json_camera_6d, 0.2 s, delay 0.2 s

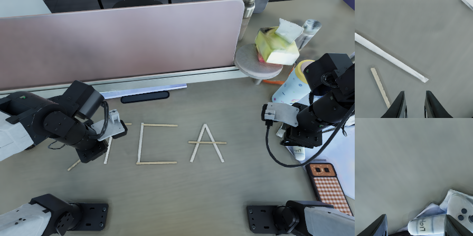R 315 50 453, 1 45 89, 37 -83 42, 49. L -234 92 481, 1 41 91, 58 74 -34, 19. Camera 554, -1 -44 -90
{"right": {"position": [0.315, 0.050, 0.453], "rotation": [-0.928, -0.327, 0.176, 0.371, -0.830, 0.417], "gripper": 0.049}, "left": {"position": [-0.234, 0.092, 0.481], "rotation": [0.813, -0.533, 0.235, 0.582, 0.738, -0.341], "gripper": 0.019}}

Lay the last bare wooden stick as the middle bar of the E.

{"right": {"position": [0.315, 0.050, 0.453], "rotation": [-0.928, -0.327, 0.176, 0.371, -0.830, 0.417], "gripper": 0.050}, "left": {"position": [-0.300, 0.100, 0.491], "rotation": [0.723, -0.619, 0.306, 0.691, 0.649, -0.318], "gripper": 0.020}}
